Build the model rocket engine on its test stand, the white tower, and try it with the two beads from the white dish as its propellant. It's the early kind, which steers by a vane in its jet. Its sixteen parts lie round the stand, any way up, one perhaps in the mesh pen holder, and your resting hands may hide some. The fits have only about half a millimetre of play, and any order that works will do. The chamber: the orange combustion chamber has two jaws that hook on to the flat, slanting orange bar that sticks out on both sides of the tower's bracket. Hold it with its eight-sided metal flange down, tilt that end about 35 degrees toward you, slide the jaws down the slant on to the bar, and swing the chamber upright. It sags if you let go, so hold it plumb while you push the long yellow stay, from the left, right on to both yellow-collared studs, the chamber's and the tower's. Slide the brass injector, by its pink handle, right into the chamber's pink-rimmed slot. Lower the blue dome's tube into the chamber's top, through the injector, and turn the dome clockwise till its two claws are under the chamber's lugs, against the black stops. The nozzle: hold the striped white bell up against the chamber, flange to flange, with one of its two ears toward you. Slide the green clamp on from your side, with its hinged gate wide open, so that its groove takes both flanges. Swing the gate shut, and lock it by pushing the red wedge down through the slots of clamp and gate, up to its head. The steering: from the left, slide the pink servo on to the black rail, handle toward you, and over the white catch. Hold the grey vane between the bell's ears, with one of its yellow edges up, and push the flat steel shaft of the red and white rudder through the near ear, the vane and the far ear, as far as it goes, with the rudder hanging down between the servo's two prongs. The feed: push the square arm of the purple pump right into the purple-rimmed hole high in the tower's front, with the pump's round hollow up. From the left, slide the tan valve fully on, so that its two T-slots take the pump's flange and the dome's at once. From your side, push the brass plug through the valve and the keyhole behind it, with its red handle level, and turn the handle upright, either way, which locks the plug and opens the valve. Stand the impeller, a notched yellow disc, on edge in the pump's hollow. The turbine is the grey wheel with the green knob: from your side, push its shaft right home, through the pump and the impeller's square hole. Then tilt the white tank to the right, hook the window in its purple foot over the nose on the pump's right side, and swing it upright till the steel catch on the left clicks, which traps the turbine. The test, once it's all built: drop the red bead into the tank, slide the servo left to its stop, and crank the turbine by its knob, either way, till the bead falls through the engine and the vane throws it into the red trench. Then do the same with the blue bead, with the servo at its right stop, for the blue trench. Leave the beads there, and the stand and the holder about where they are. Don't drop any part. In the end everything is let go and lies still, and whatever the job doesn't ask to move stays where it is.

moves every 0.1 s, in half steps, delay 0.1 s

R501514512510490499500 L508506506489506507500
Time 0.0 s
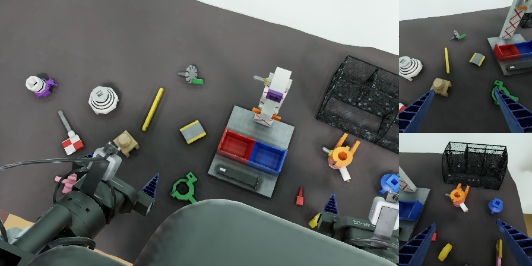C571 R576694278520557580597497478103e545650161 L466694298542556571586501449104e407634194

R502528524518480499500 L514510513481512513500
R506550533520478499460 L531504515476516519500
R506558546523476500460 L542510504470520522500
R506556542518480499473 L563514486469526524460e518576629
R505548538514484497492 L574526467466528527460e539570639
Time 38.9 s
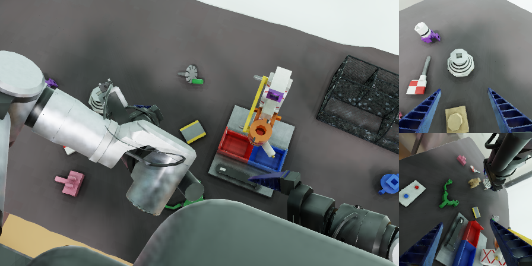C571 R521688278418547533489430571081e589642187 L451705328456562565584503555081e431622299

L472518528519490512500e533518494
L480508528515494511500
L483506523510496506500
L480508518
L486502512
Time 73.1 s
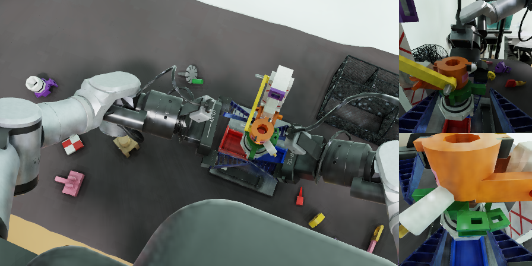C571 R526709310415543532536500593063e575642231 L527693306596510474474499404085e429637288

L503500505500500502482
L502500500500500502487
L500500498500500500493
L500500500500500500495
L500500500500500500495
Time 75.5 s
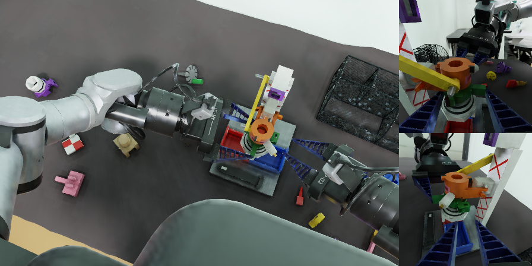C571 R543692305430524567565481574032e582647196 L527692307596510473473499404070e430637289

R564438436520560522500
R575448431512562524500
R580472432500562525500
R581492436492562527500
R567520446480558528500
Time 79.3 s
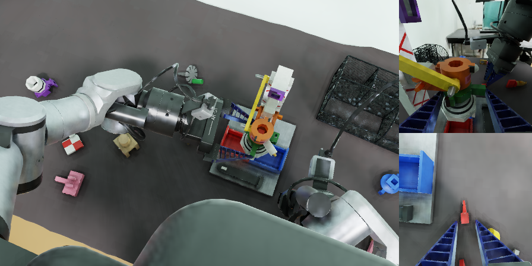C571 R554719281509593536597500476032e584646206 L527692307596510473473499404070e430637289

R499512502
R499512504
R497510505
R497504503500500500474
R497500503500500500474
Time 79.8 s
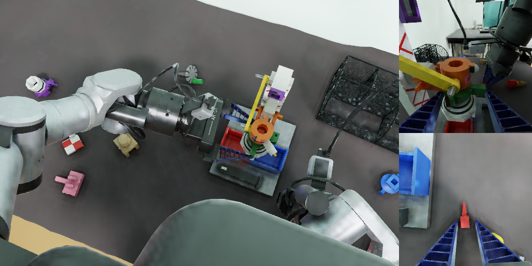C571 R554721282509593536597500476025e583647206 L527692307596510473473499404070e430637289

R496500501500500500487
R498500500500500500494
R498500500500500500494
R498500500500500500494
R498486500
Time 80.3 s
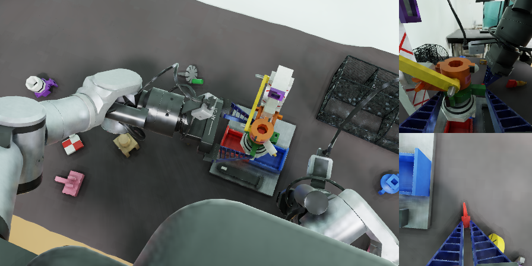C571 R554722282509593536597500476013e583647206 L527692307596510473473499404070e430637289

R498470500
R499456504500500502490
R501450504499502504490
R505460513498512523490
R510474522496522540490
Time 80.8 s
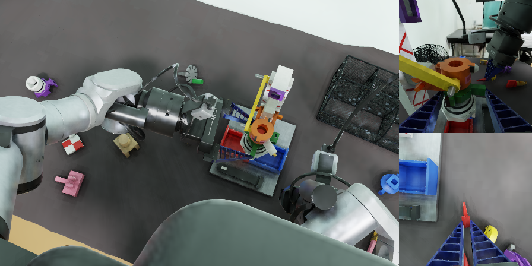C571 R552712282501594533596508473013e585645208 L527692307596510473473499404070e430637289

R520476530491532548490
R513474536489536552490
R510468541488540550490
R504466540486540549490
R496464540483540548490
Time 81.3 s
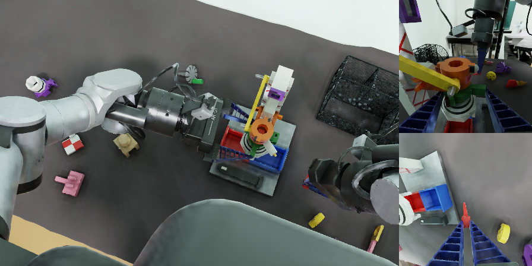C571 R554706289470591528573541446013e588642209 L527692307596510473473499404070e430637289

R494462541479540549490
R488460540477540549490
R488460540476540545490
R483458537474538546490
R478456536473538546490
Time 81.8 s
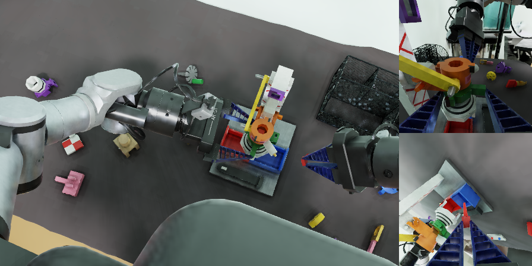C571 R551696299442577527526549417013e585642219 L527692307596510473473499404070e430637289

R476456535470538545490
R473454534470536545490
R471454530470534545490
R468456527470532545490
R468466519474526537490
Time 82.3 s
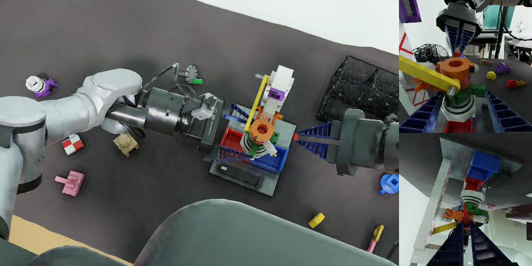C571 R544684308424557532478523405013e581642225 L527692307596510473473499404070e430637289

R470472512479522530490
R474480504484518525490
R478486502488514519490
R484498500491510515490
R487506497493508512490
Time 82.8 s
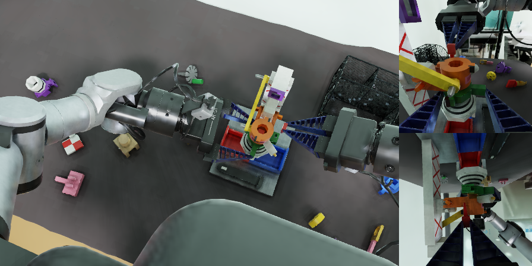C571 R538678310418544537459499409013e577645223 L527692307596510473473499404070e430637289

R493514498496504507490
R496518499
R499510502
R496502501
hold
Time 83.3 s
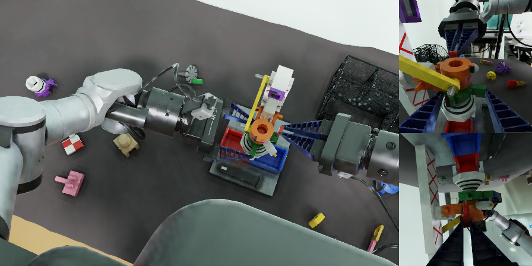C571 R537682310417541538456495410013e576647222 L527692307596510473473499404070e430637289

hold
hold
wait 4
R500504502
R502510501
R502510501
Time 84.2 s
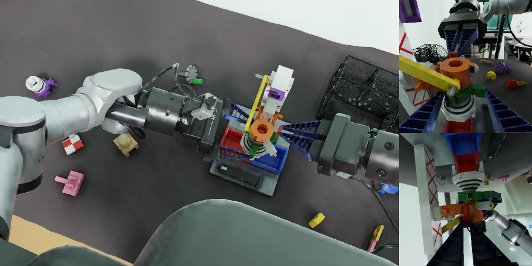C571 R536682310417541538457495410013e575647223 L527692307596510473473499404070e430637289

R500506502
R500506500
R500508500
R500506500
hold
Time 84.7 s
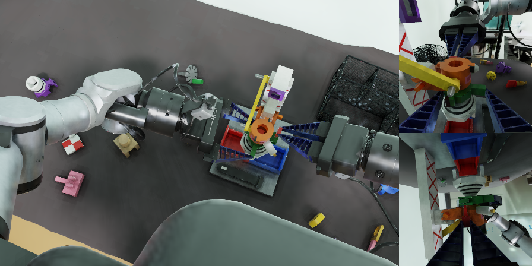C571 R536684310417541538456495410013e575647223 L527692307596510473473499404070e430637289

hold
hold
R500508502
R500514500
R500516500
R500514500
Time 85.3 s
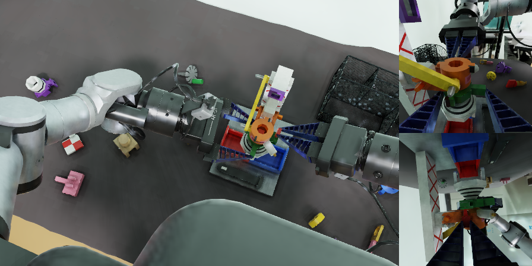C571 R536686310417541538457495410013e575647224 L527692307596510473473499404070e430637289

R500512500
R500508500
R500510500
R500512500
R500508500
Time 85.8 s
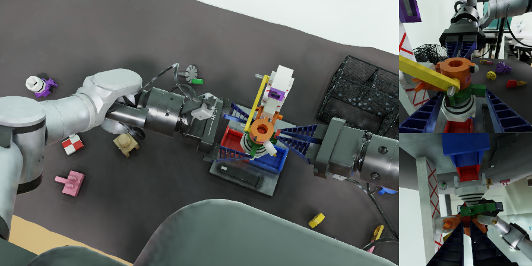C571 R536688310417541538457495410013e574646225 L527693307596510473473499404070e430637289

hold
hold
hold
hold
R500502500500502498514 L500500500500500500514
R500502500500502498509 L500500500500500500511
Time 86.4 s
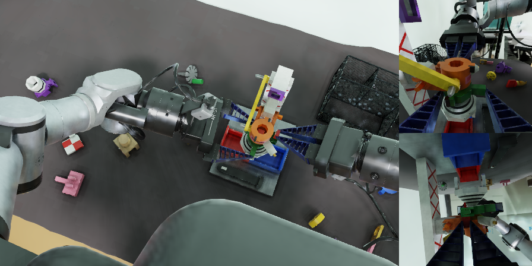C571 R536689310417541538456495410014e574646225 L527693307596510474473499404072e430637289

R501502498500500500505 L500500500500500500506
L498500500
R513492493 L484500504
R524484488 L473498507
R542478479499506502500 L456498515
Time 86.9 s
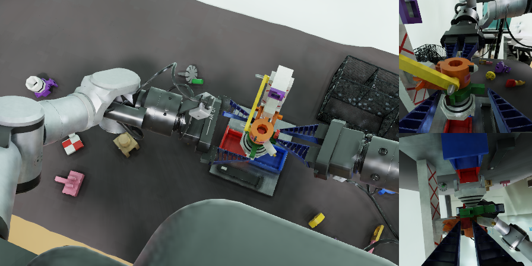C571 R538689309417541538456495410021e575647223 L526692307596510473473499404080e428636289

R550474471499510504500 L446494516
R562476445501524510500 L421504508509496512460
R571476424500534516500 L405514493517494525460
R573486407499538521500 L390514474515496527463
R567484407500540523500 L385514463513496526482
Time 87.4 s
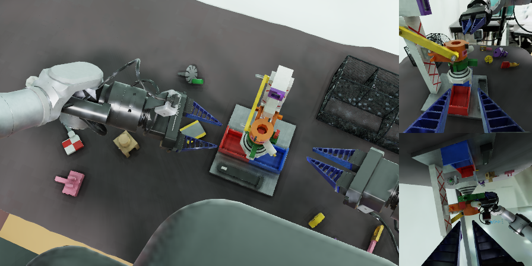C571 R552683296422533554440489421021e576651204 L506694310595524479477504403041e411628288

R551490417500536523500 L380518467511496526493
R540492430502532522500 L382516466508498525500
R527494454502526518500 L379516471506498523500
R517498471502520514500 L378518473506498523500
R507496488502510508500 L376520476506498525500
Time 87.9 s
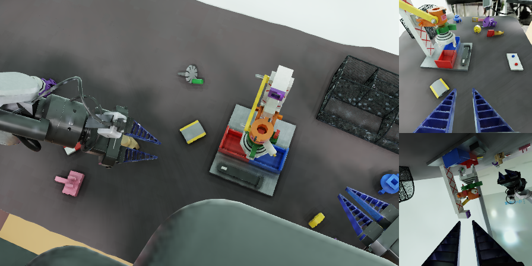C571 R563681279436519575423476440021e566654181 L473698303587547485479508403029e390610281

R503498495 L376520476504500524500
R502496500e510494489 L376522476502500524500e471460468
R502496500e510494489 L375522478502500524500e476464469
R499500496 L376520484502500524500
L375522486502500524500
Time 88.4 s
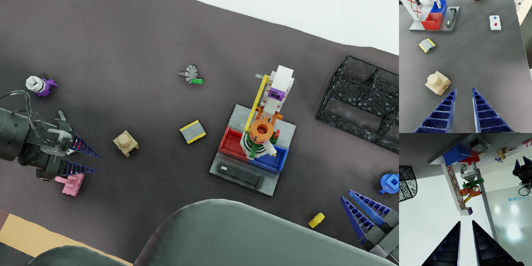C571 R564681278438517577422475443021e565654178 L441703298575565487478507403029e382598273

L391522486502502522500
L406520489499502521500
L428518493499502519500
L439518495498502517500
L461520500498504515500
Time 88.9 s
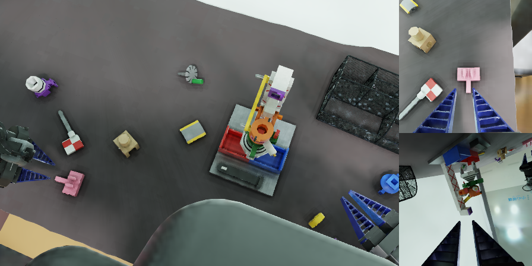C571 R564680278438517577422475443021e565654178 L415708295560579486475502403029e380594272

L474522503498504515500
L496520501500502506500
L508518498
L505512497
Re507496494 L500504500
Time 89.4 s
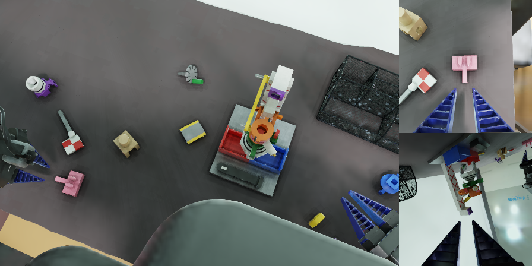C571 R564680278438517577422475443021e565654178 L413713295555582484473500404029e381596273

Re507496494
hold
hold
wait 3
L509514496
L519526493
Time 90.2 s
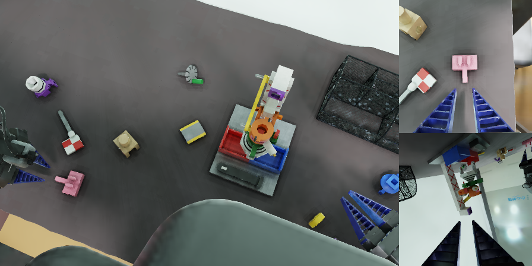C571 R564680278438517576422475443021e566653177 L413713295555582484473500404029e381596273

L519524493
L514518497
L512514497
L510512498
L508512498
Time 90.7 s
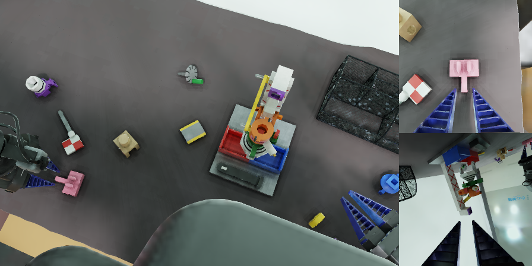C571 R564680278438517576422475443021e566653177 L417719294555582484473500404029e382601273

L507510496
L506510499
L506510499
L506508499
L502504500500500500472
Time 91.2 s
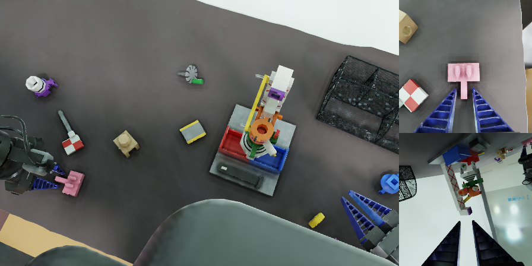C571 R564680278438517576422475443021e566653177 L419721293555582484473500404029e382603273

L500502500500500498472
L500500500500500498486
L500500500500500500491
L500500500500500500492
L500500500500500500491
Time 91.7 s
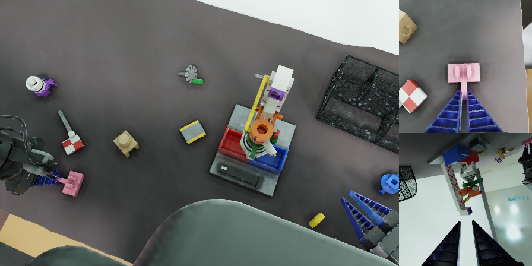C571 R564680278438517576422475443021e566653177 L419722293555582484473500404010e382603273

L500486502
L500470502
L504452499
L509444496502498500491
L545442482503486495491
L578444468500478492492
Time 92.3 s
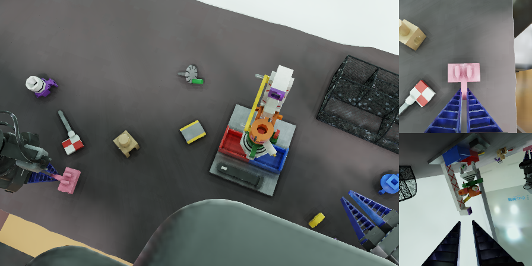C571 R564680278438517576422475443021e566653177 L421712293556582487476501403010e381594272

L610454462498470490491
L623464473498464492492
L632474477494460493491
L633482487494456493491
L637490494495450495491
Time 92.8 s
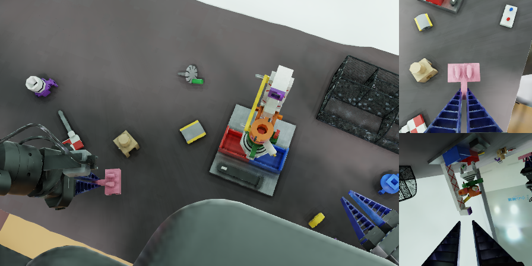C571 R564680278438517576422475443021e566653177 L449703288561579506510500400010e381589271

L634498499493446496492
L634504507493444496492
L628512515494438500492e560662518
L613518523496438501492e589668508
L600524526499438502492
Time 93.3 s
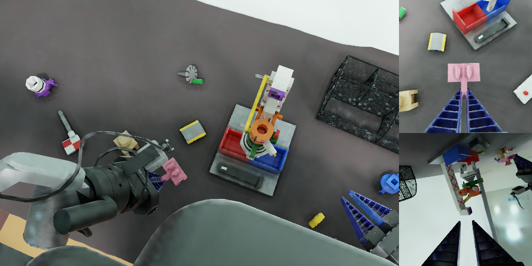C571 R564680278438517576422475443021e566653177 L482706291550580534561495421010e389619273

L567530528499444504492
L544530526500454506492
L521530526502464508492
L513526519501470506492
L507526511501480504491
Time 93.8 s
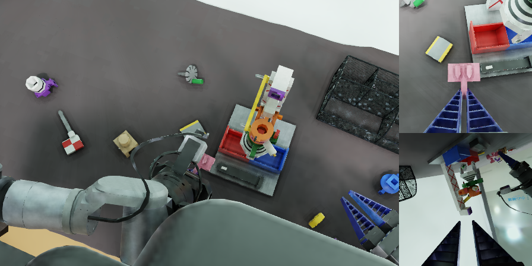C571 R564680278438517576422475443021e566653177 L495715298525582552591499458010e413648268

L512522505500490502491
L510520499
L514516497
L507508496
hold
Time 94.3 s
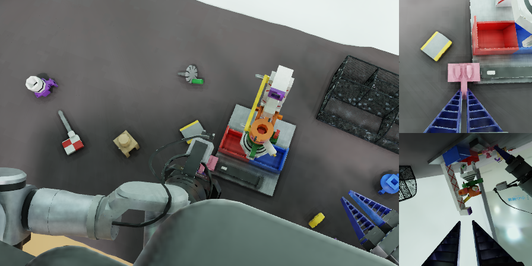C571 R564680278438517576422475443021e566653177 L498719298522582553592500462010e420651266

hold
hold
L504500499
L508502498
L507502496
L505502497
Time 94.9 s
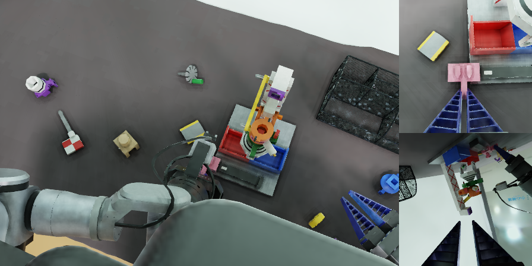C571 R564680278438517576422475443021e566653177 L499719297522582553592500462010e421652266

L507502496
L507502496502498500491
L504502499
hold
hold
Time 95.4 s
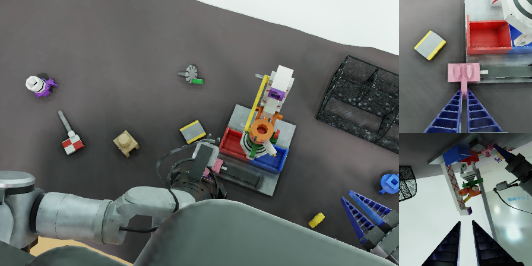C571 R564680278438517576422475443021e566653177 L501719296522582554593500462010e423653265

hold
L513502495
L528502489
L537500484
L538500480
L536502480
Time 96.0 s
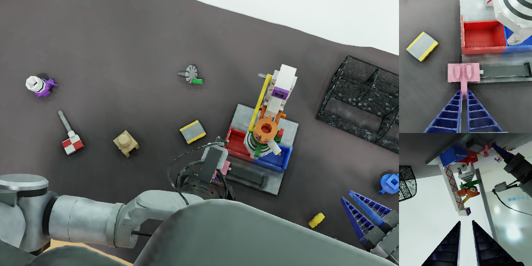C571 R564680278438517576422475443021e566653177 L506719295521581554593501463010e428655264

L536502480
L534502481
L530502482
L527500485
L523500484
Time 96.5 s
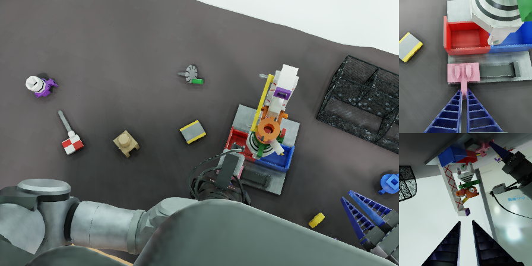C571 R564680278438517576422475443021e566653177 L514719292520581555593501464010e436656263

L523500484
L523502484
L521500484e517496510
L521500484e516496513
L517502487
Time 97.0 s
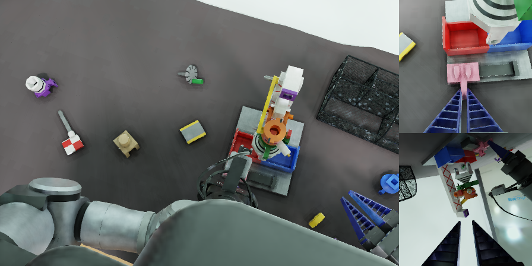C571 R564680278438517576422475443021e566653177 L516719291520581555593501464010e439656263

L515500488
L515500486
L513500486
L512502489
L510502489
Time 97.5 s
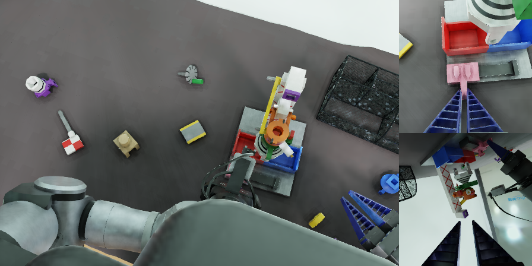C571 R564680278438517576422475443021e566653177 L518719291520581555593501464010e441656264

L510500489
L510500489
L510500489
L510500489
L510500489
L510500489
L510500489
L510502489
L510500489
L510500489
L512502489
L515502488
L515500488
L515500488
L515500488
L517502487
L517502487498502499491e518494512
